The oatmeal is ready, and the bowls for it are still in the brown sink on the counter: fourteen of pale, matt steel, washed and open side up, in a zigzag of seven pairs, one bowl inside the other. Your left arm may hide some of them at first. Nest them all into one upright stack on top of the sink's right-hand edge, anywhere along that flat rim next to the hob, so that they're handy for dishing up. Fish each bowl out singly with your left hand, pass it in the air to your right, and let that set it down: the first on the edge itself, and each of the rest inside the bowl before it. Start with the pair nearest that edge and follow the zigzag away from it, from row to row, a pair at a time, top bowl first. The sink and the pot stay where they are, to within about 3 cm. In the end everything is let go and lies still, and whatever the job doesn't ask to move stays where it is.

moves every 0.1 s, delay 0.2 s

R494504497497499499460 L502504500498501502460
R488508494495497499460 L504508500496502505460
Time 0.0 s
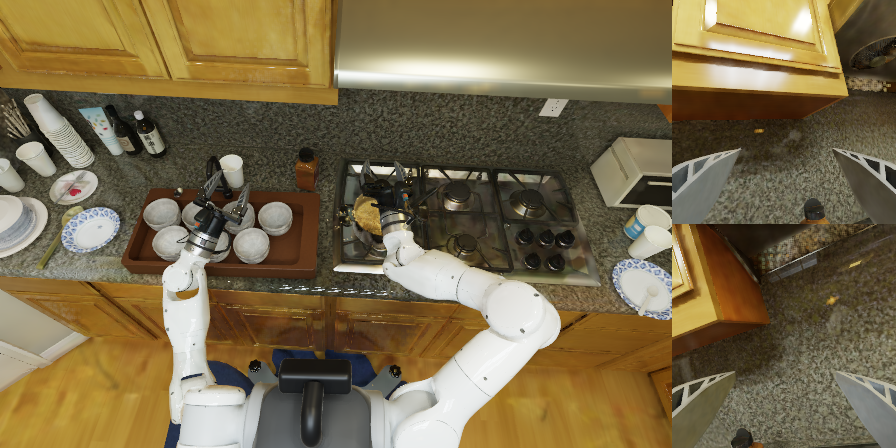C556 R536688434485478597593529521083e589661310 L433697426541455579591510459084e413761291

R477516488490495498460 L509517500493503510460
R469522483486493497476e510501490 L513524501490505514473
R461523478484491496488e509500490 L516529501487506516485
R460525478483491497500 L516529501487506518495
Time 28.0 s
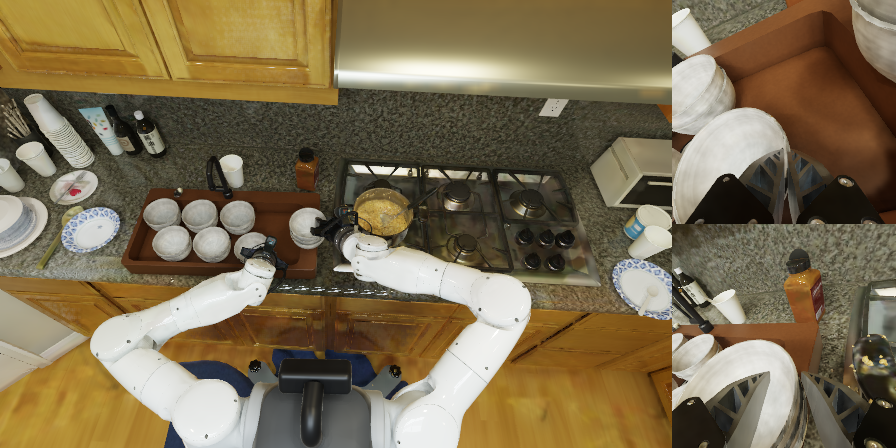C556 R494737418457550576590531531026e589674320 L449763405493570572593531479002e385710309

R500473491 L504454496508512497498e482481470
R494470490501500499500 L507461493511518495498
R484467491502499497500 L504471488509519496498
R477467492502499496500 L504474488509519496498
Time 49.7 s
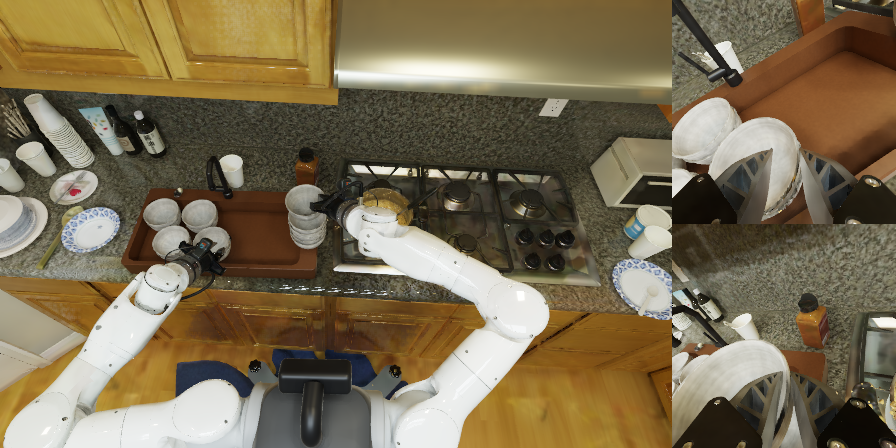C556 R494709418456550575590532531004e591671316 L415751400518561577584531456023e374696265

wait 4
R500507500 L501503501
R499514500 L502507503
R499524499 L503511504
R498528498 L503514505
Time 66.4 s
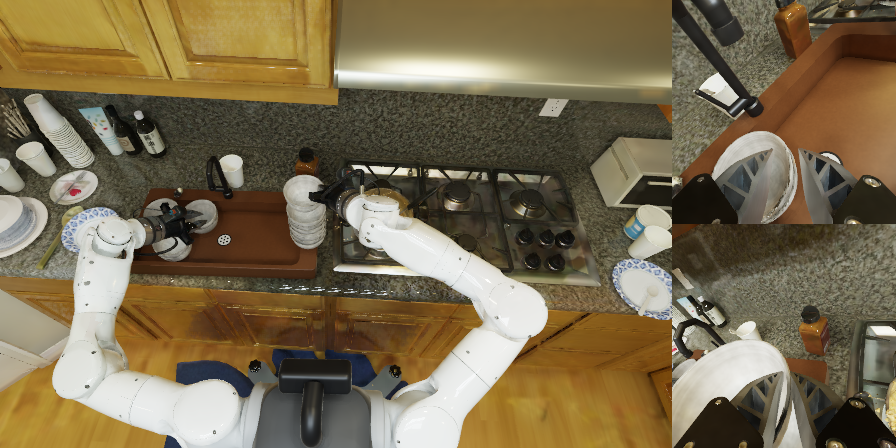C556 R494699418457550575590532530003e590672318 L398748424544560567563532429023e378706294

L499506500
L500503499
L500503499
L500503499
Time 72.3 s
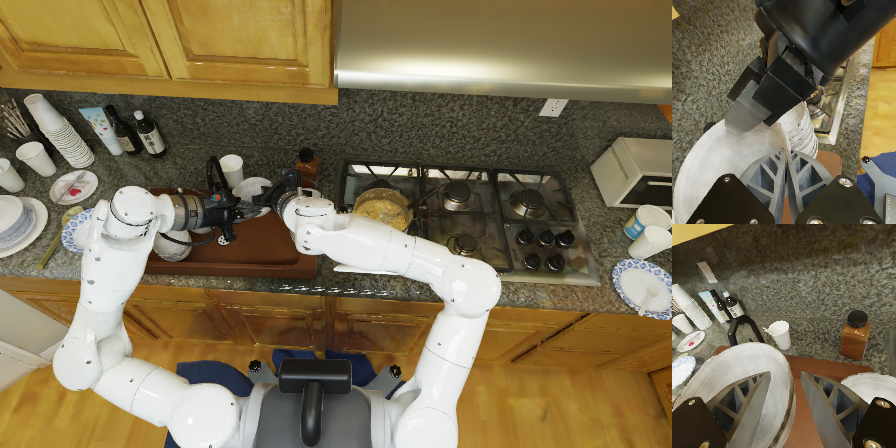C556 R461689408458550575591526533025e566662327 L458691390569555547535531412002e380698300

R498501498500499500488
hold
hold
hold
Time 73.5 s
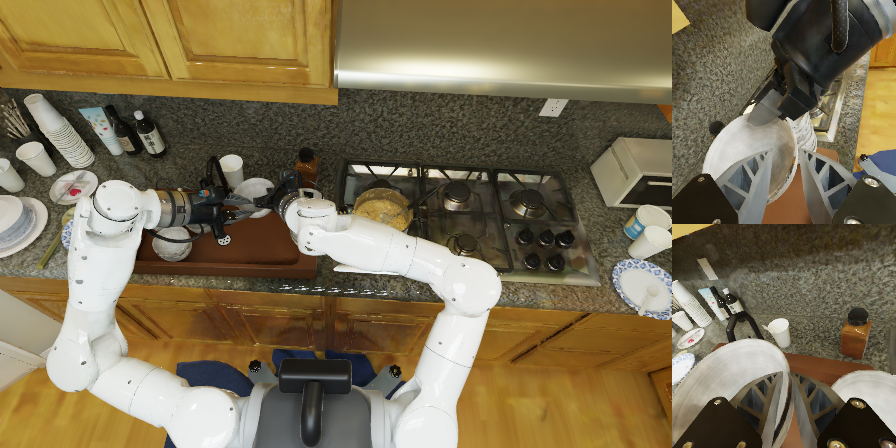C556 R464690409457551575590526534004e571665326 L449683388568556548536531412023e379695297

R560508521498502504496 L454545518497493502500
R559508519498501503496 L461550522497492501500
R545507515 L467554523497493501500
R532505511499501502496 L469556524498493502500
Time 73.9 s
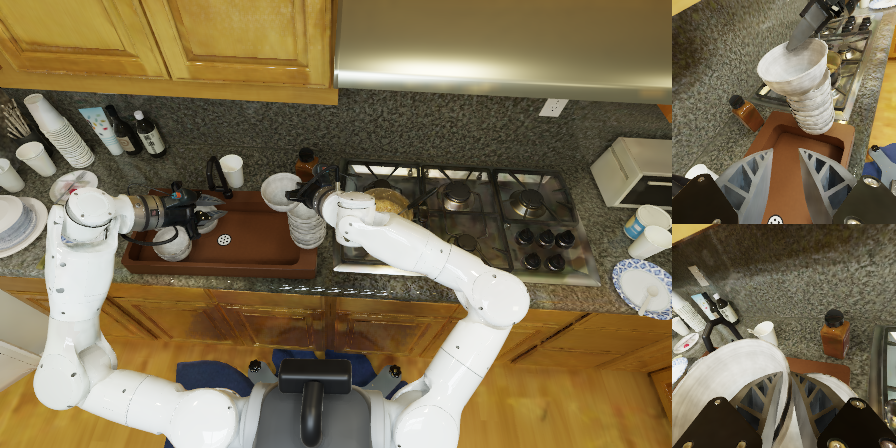C556 R485692415455550574589531534004e584671322 L430696395561558554545531416023e377696290

R514503505 L470557525497493502500
R507502503 L470557524497493502500
L470556525497493502500
L471557524497493501500
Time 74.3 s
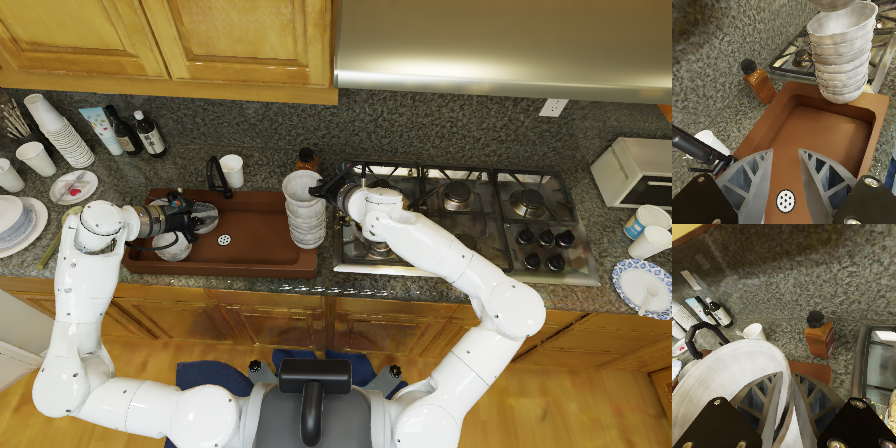C556 R493693418454550573589533533004e590674319 L418718406554560559552532420023e376699288

L471557525498493501500
L471557524497493502500
L473554522497493502500
L474551522498494501500
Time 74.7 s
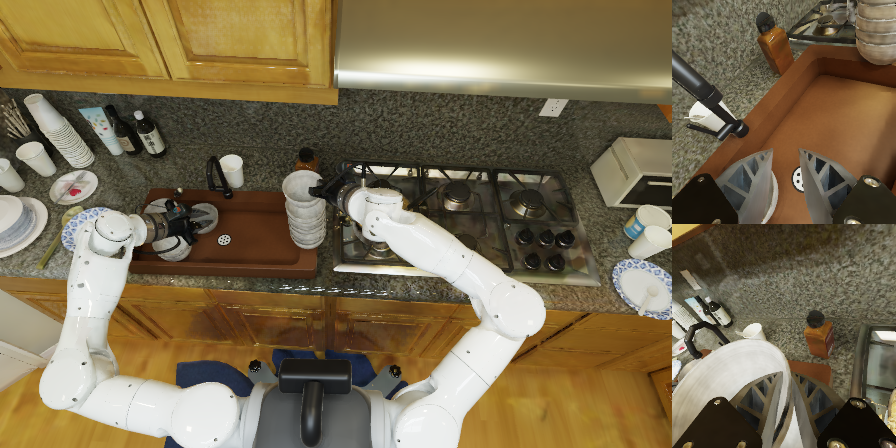C556 R493694418454550573589533533004e590674319 L406740417546563563559531426023e377702291

L480540516498495501500
L486528510498496501500
L494513505
L498506501
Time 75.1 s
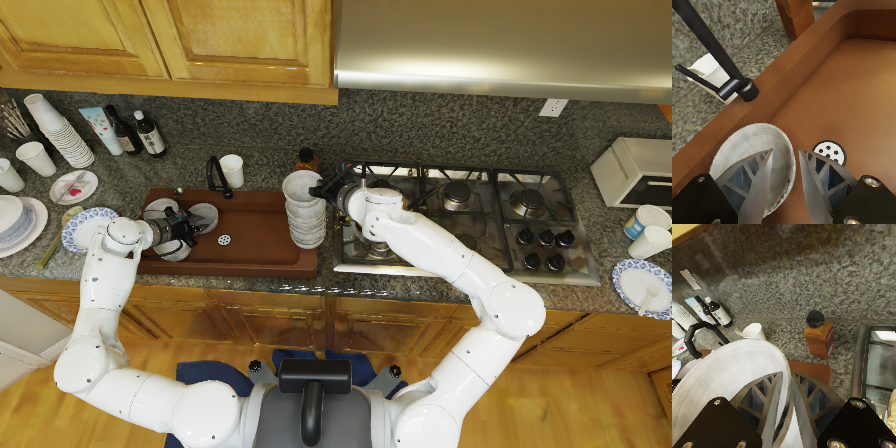C556 R493694418454550573589533533004e590674319 L397755425540564565564531430023e378705295

L501502500
L501502499
L501502499
hold
hold
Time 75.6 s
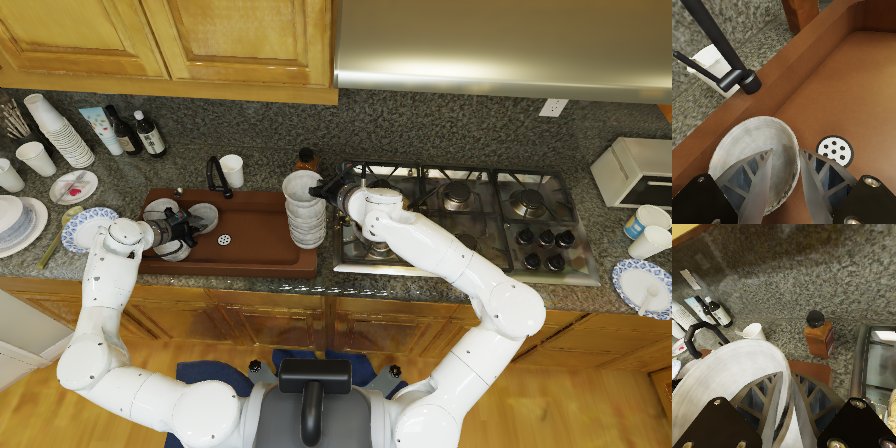C556 R493694418454550573589533533004e590674319 L397756425540565565564531430023e379705296

hold
R500506500 L502504501
R500513500 L503508502
R499522500500500498496 L503513503
R499526500 L503515503
R498524499 L503515503
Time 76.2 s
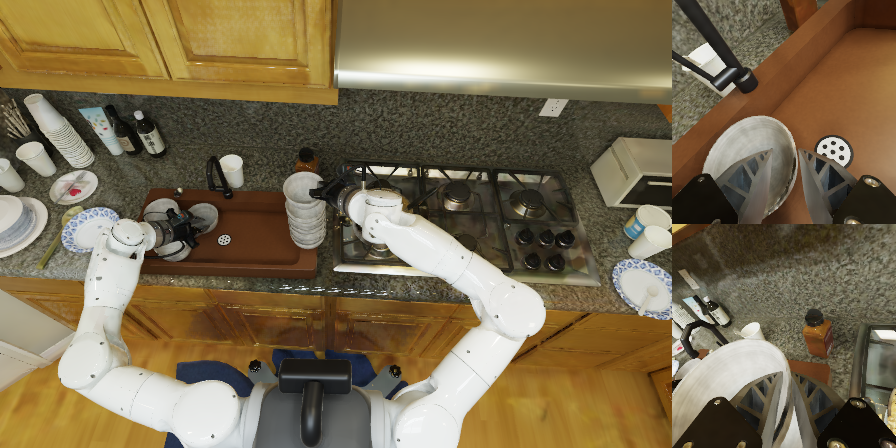C556 R494698419455550574589532533004e591675319 L398759425540565565564531430023e379706297

R499522498499499499496 L502515503
R499515498 L501511502
R499509499 L500507501
R499503499500500500522 L499502501500500500477
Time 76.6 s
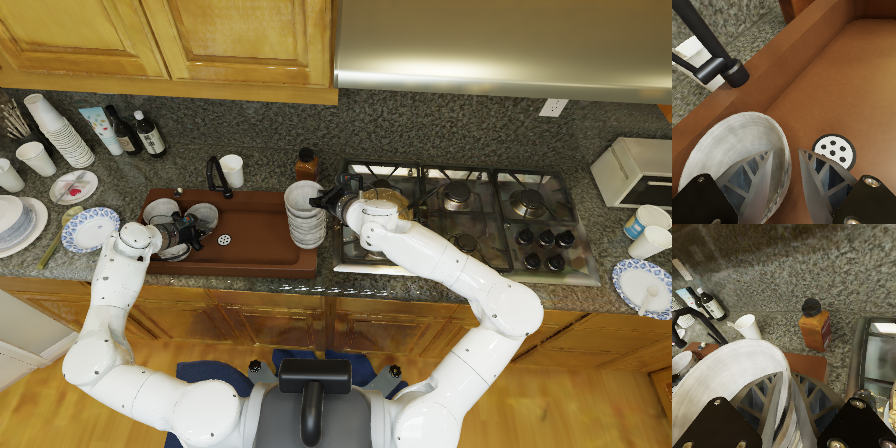C556 R493706419455551573589530533004e591678320 L399765426540565565564531429023e380707298

R499502499500500500522 L499501501500500500477
R499501499500500500516 L499500500500500500488
L499500500500500500494
L499500500500500500494
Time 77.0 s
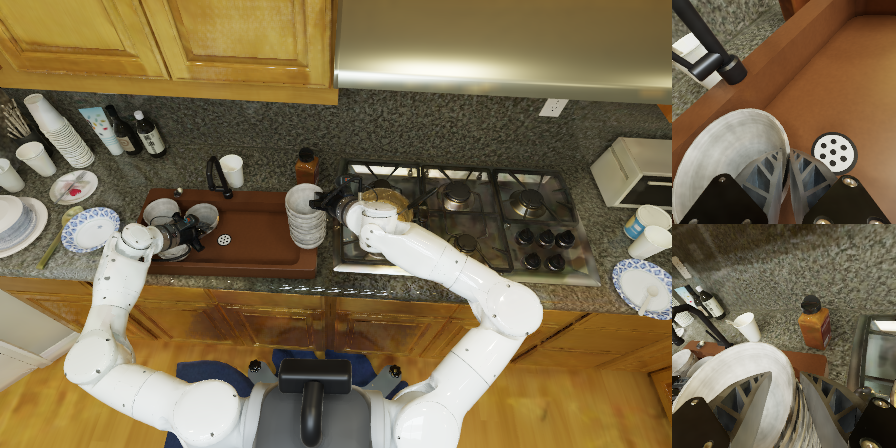C556 R493707419455551574589531533025e591678320 L399765427540565565564531429006e380708298

L499501500500500500495
hold
R501498498 L500491500
R502495497 L500481499
R503488495 L503463496
R504483493 L505450492501501499495
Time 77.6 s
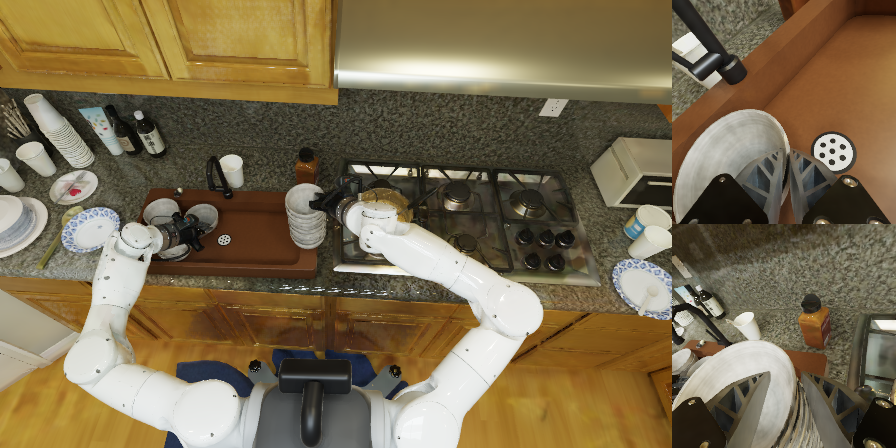C556 R493707418456552573589531533025e592678319 L399763426540566564563530429006e379707297

R502477492 L515451475502503499495
R500475491501500499500 L523459460503504499495
R491472491502499498500 L529464452502505499495
R483470492503498497500 L532464453502506499495
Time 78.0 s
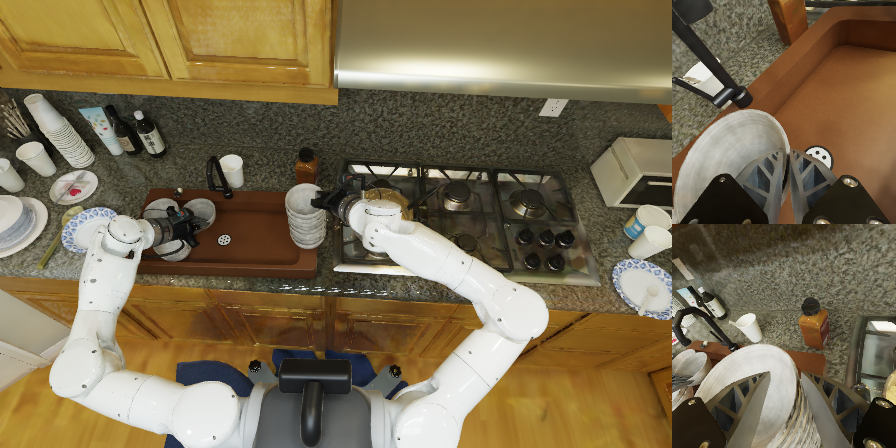C556 R495700415456552573590530532025e591675318 L404747416543565563562530427005e377703289

R477471492503498497500 L536459459502507499495
R476472492502499498500 L539456465502507499495
R472476491e479479503 L542451475503507499495
R470478491502499499500e477479503 L542450481503508499495
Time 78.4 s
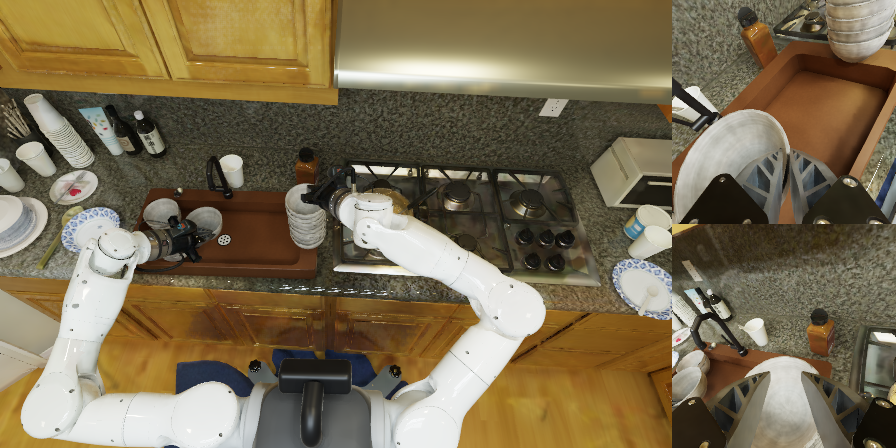C556 R487690411457552574590526535025e586669319 L418732398549564559556529423005e374700277

R470483490 L545448488503508499495
R470486490 L545447493503508499495
R470486490 L545446496503508498495
R472486491 L544446499503508498495
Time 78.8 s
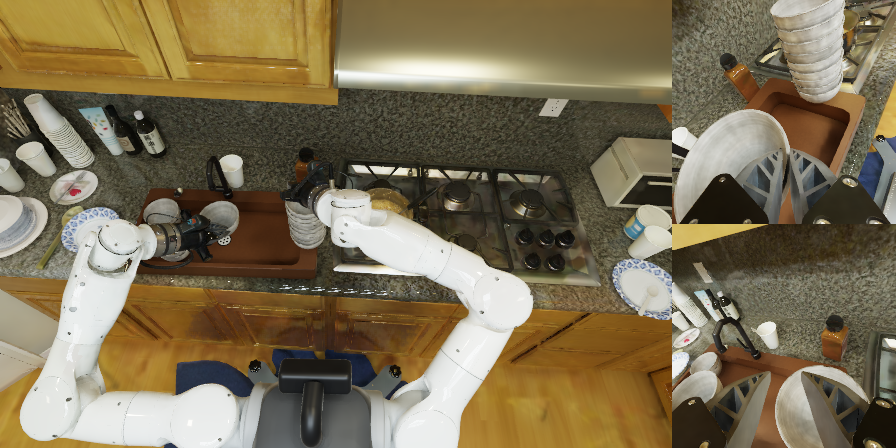C556 R475683408457551574590524536025e577662321 L435713392556562555548529417005e375699282

R477488492 L541448500503507498495e511496542
R480490493 L539450499503507498495e513492540
R486492495e487502507 L529461499503505498495
R489494496e491505508 L519472500502503499495
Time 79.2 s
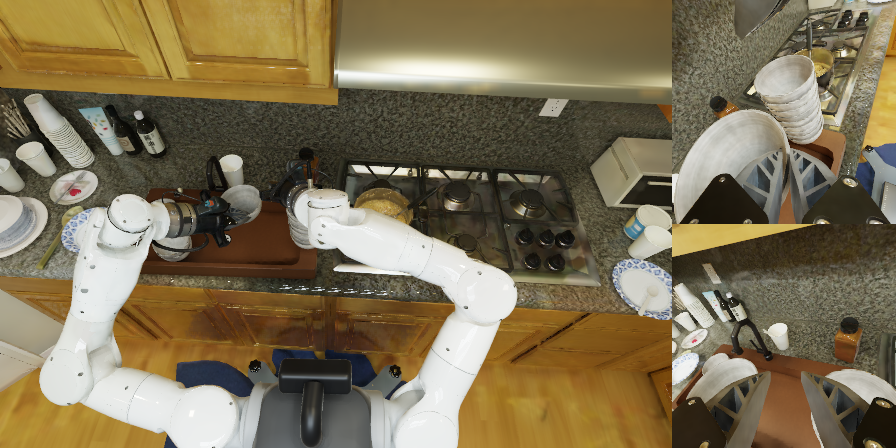C556 R466679405457551574590524536025e570659323 L453694391563560549540530413005e378696295

R494497498 L509486500
R497498499 L503494500
R500498500 L499498501
R500498500
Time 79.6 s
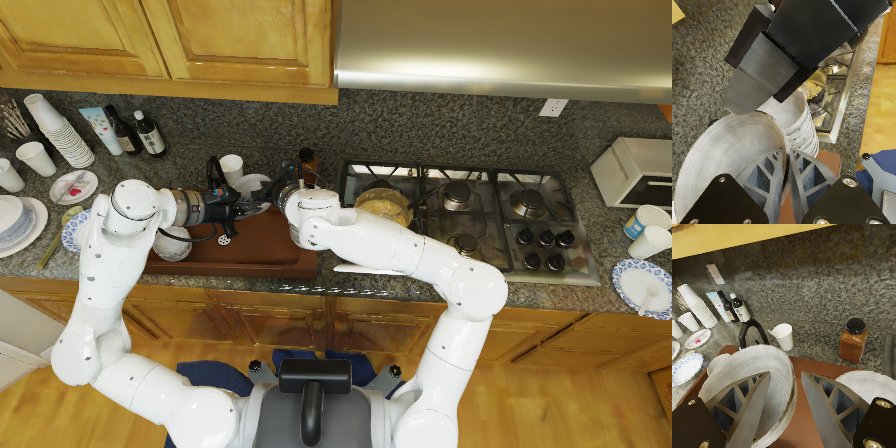C556 R463678404457551574590524536025e567660324 L458688390565559548538530412005e381694302

hold
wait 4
R496504504
R493507507499500499500
R493515508
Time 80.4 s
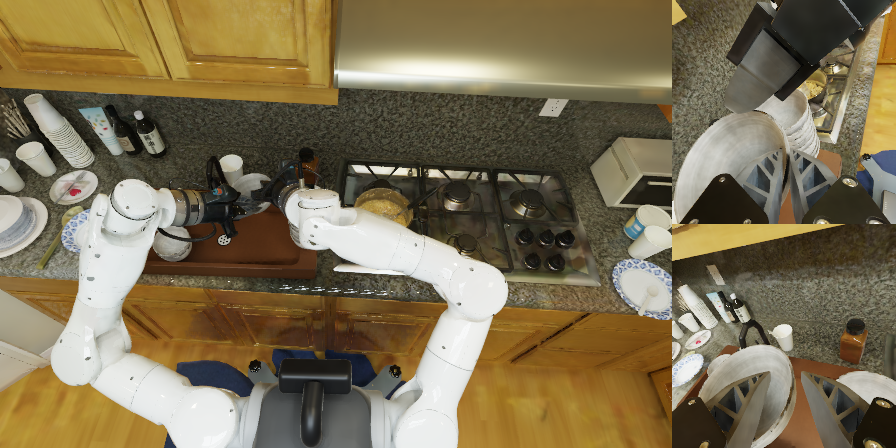C556 R463678404457551575590524536025e567660325 L458687391565558549538531413005e381694302

R496519508
R499518506 Le498493493
R499513503e501510506 Le498492492
R499507501500500500475e500507505 L497503501
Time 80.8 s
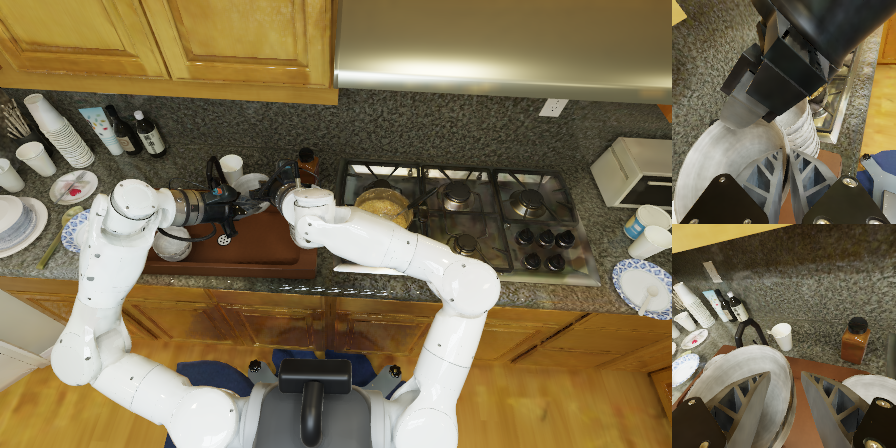C556 R461684407457552574590524536025e565662327 L458687390566558548537531412005e381694301

R499503499500500500475
R499500499500500500488
hold
hold
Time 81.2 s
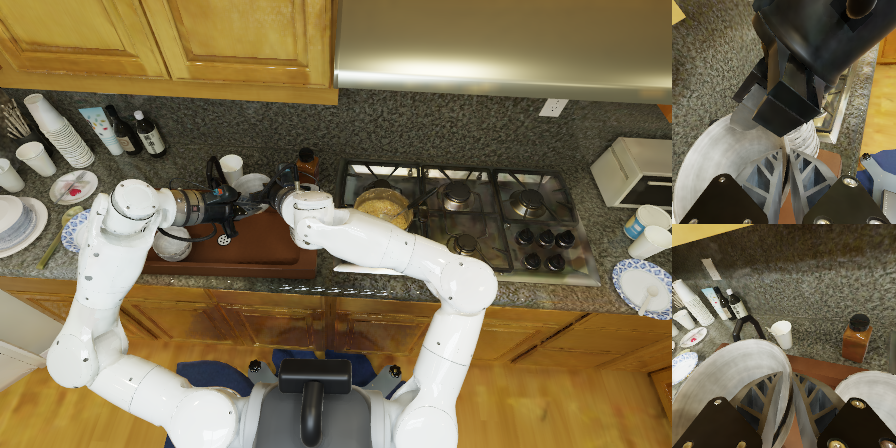C556 R460685408457552574590524536004e565663328 L458687391565559548537531412006e381692300

hold
L499499499500500500521
L498498499500500500521
L494491497500500500515
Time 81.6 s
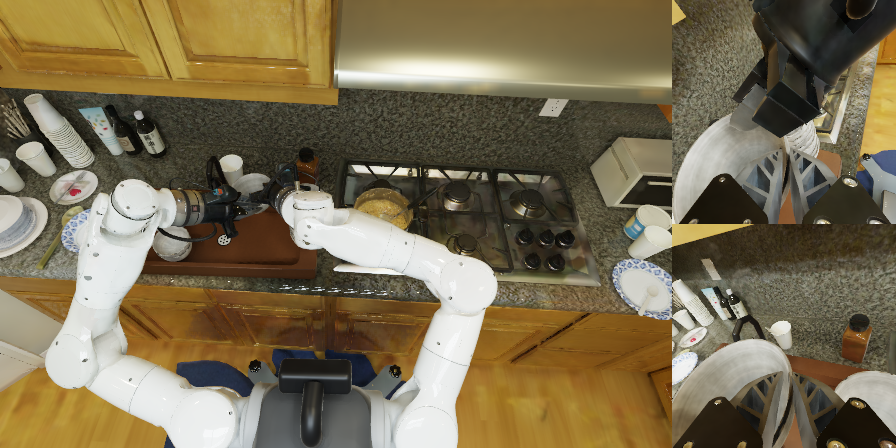C556 R460685408457552574590524536002e565663328 L458687390565558548538531413010e381692300

L492485493
R507501502 L476484489500498500500
R513501504500500501499 L461488486499496500500e493494478
R525502509499500503499 L450506491499492500500e489503468
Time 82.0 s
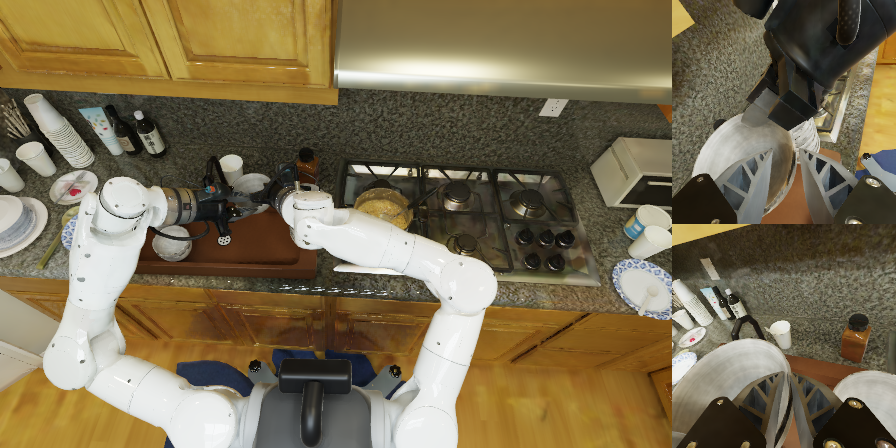C556 R462685408458552574591523535002e567664327 L452682388564559549538531413023e379691296

R534504512499499503499 L447525496499490501500
R545505516499500503499 L451541501498490502500
R549506516499501504499 L456547505498490501500
R546506516499501504499 L461552506497490501500
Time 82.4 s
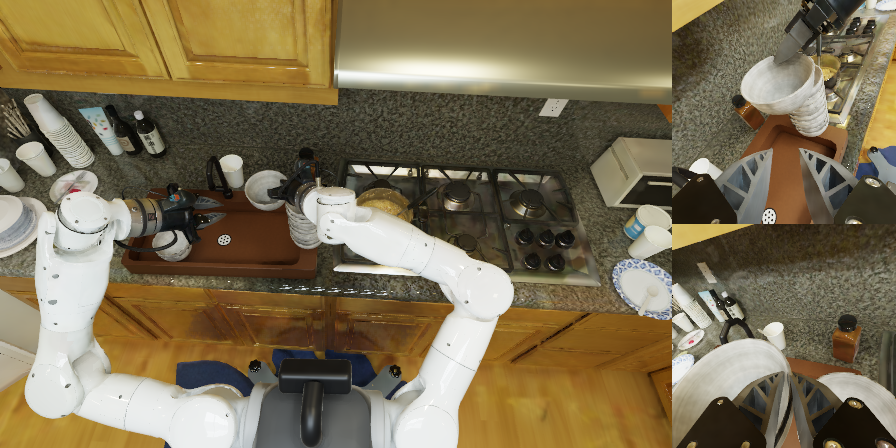C556 R475686412455551573589527536002e577668325 L430689387556559558550532419023e376694285

R541506514498500503499 L462554507497490502500
R529504509 L464555508497490501500
R521502508500501502499 L464555508497490501500
R509501504 L464556508497490501500
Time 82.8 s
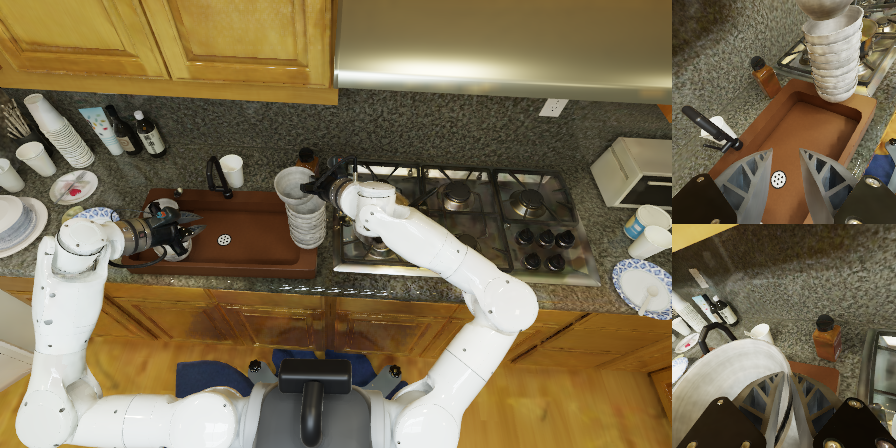C556 R491688418453551573588531535002e587673321 L413709391546561565562531428023e374699273

R502501501 L465556508497490501500
R498500499 L465556508497490501500
R498500499 L465556507497490501500
R498500499 L465554507498490500500
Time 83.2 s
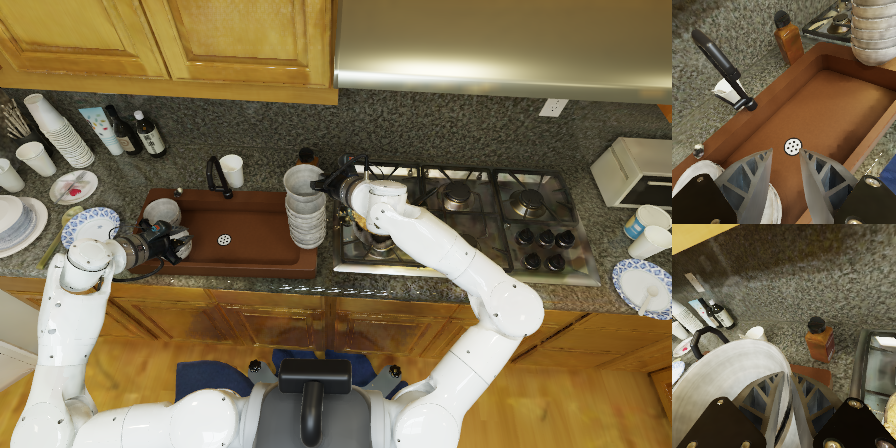C556 R494688419453550573588532534002e589674320 L397730396534563570571532437023e374701266

R498500499 L466551506498490500500
L475540504497493500500
L484528502497496500500e500495503
L494514502e500495502
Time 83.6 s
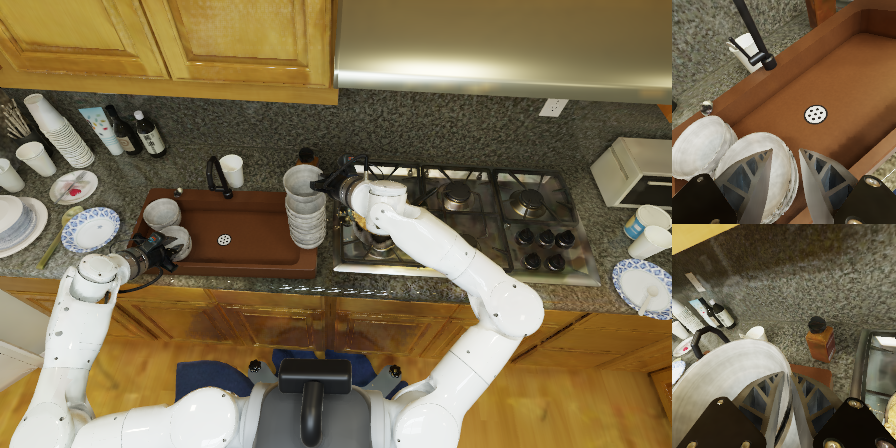C556 R494689418453550573588532534002e589674320 L383748399523564573579531447023e374701264

L500506500
L503501500
L503501500
L503501500
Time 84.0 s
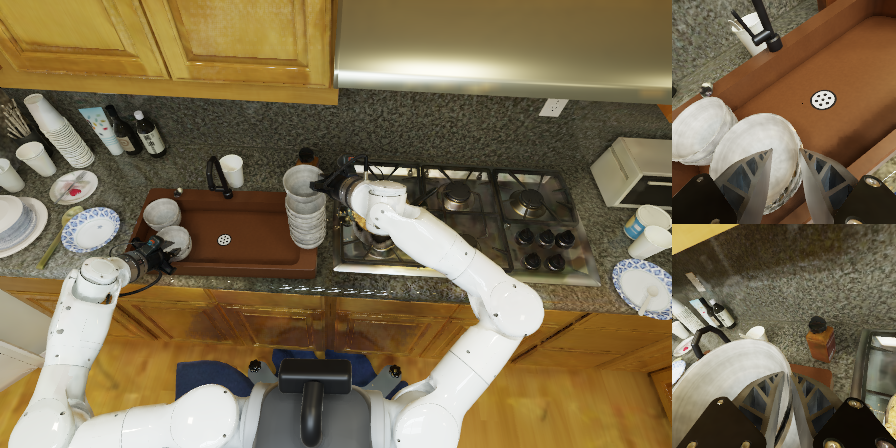C556 R494689418453550573588532535002e589674320 L381751399522565573580531448023e374700264

L503501500
L503501500
L502500500
hold
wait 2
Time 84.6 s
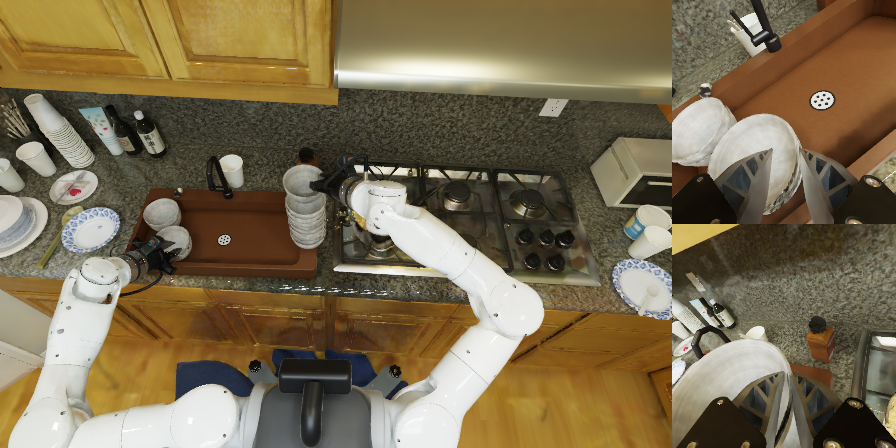C556 R494689418453550573588532535002e589675320 L381751399522565573580531448023e374700265

hold
R500506500499500499499 L501504502
R500513501 L502507503
R500522501499499498499 L503512504
R501527501498499497499 L503515504
R502525502498500497499 L503516504
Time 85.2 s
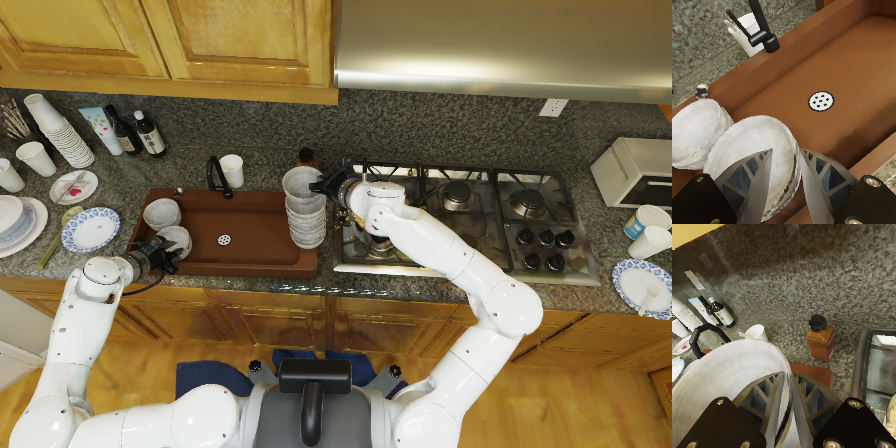C556 R493693419453551572588531535002e589675320 L383753400523565573580531448023e374700266

R501522502 L503515504
R500516500 L501511503
R502511499 L500508501
R502505501500500499525 L499504500500499500476
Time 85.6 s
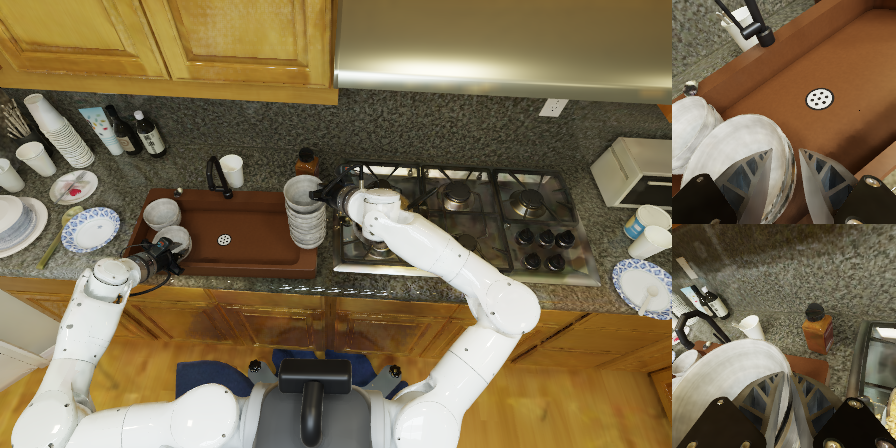C556 R493701419454553571589530535002e590678321 L385759402523565572579531447023e374700267

R502503501500500499525 L499502500500499500476
R502502500499500500517 L499501500500500500487
R502502500
R502502501
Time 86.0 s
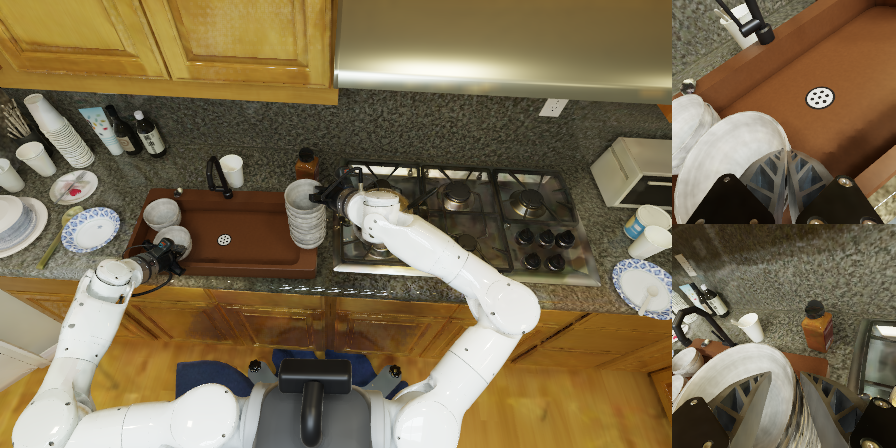C556 R493702419454553571589529536025e590678321 L384759402523565573580531448002e374700267

R502502501
R502502501
R502498499 L499491499
R502495497 L499482499
R504488495 L504463500
R505483493 L508449501502501500498
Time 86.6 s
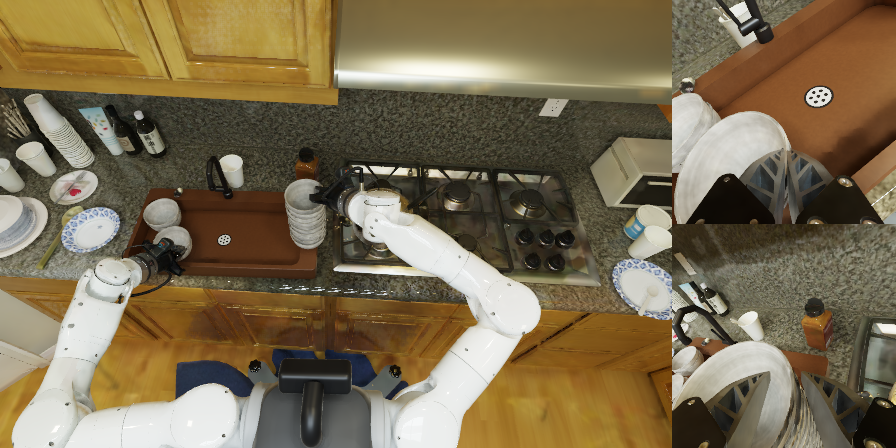C556 R494701419454554571589530535025e590678320 L384757401523566572580530447002e374700267

R502478492 L526445500503506500498
R500476491 L540448497503509500498
R491473491503499499500 L551451495503512499498
R483471492503499499500 L550451495503512499498
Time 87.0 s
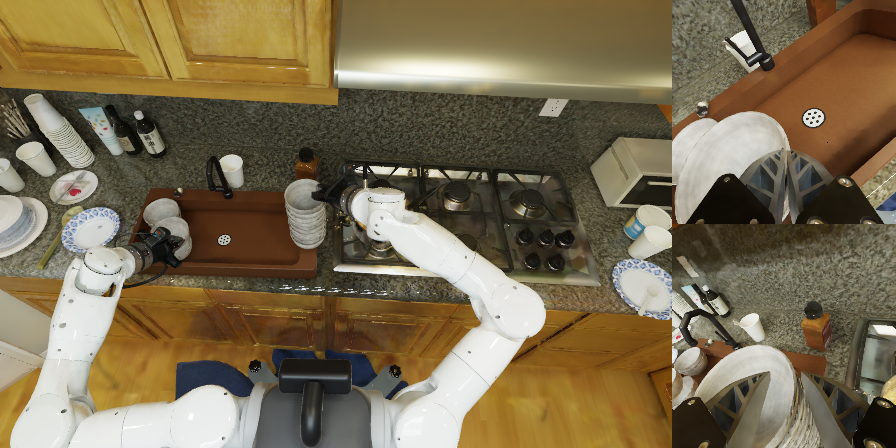C556 R495694415454554571589530535025e590675319 L393739400527566570576530443002e374700268

R476472491502499500500 L549452495502511500498
R475473491503499500500 L550452494502511500498
R472477490e482481502 L550451494503511499498
R470480489e480481502 L549451494503511499498
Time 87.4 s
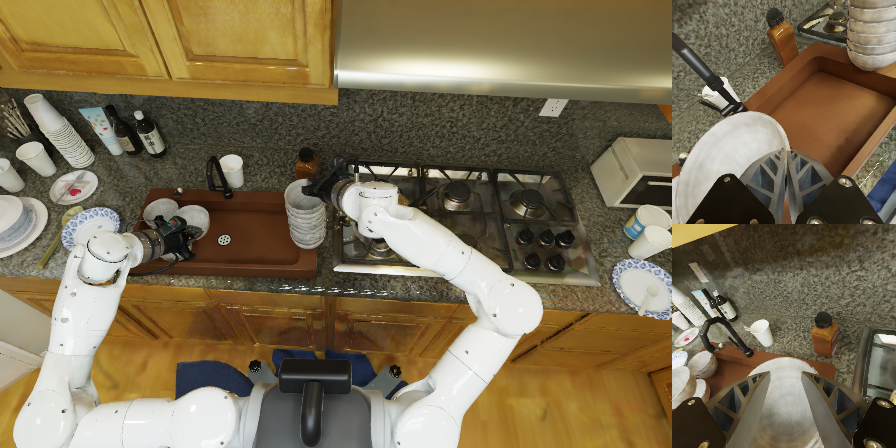C556 R487684412454552572589528537025e585669320 L414722397539565565566529431002e374699274

R470484489 L548452494502512500498
R470487489 L548452494502512499498
R470487489 L547451495503511499498
R472488490 L546452494503510499498
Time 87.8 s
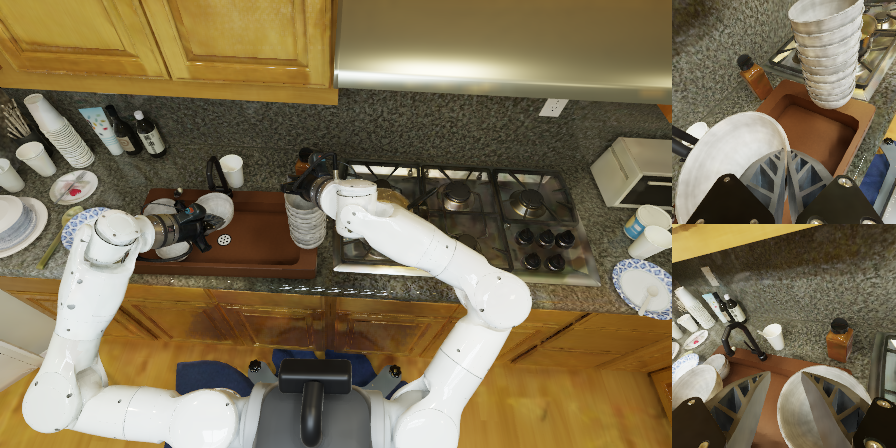C556 R475678408454552572589528537025e577663322 L434704393551563558554529421002e376696285

R476490491 L545454494502510499498e512487536
R480491492 L542457495502510499498e514484534
R486493495e489502507 L532466496502508498498
R490495496e492505508 L520476498501504499498
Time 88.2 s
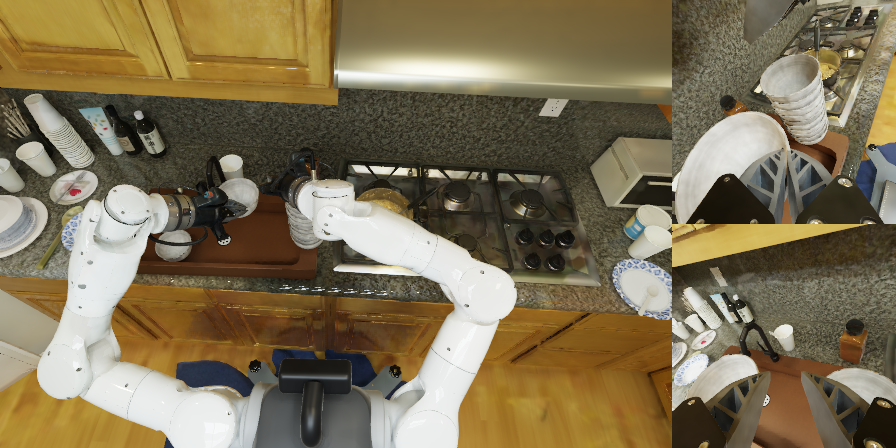C556 R465674404454552572589528537025e570660323 L453688391560562551542530414002e380691297

R494498498 L509488499
R498498499 L503494499
L500497500
L500497500
